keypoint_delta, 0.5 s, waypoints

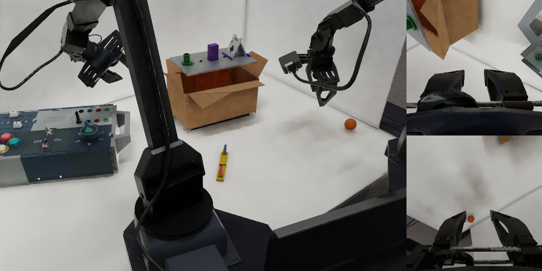R 325 468 906, 10 98 19, -6 -19 98, 58. L -213 398 894, 31 65 70, -67 67 -32, 29. Camera 586, 0 56 83, 100 0 0

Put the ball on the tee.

R594557516543483457531512468 L500500500503497502497503499
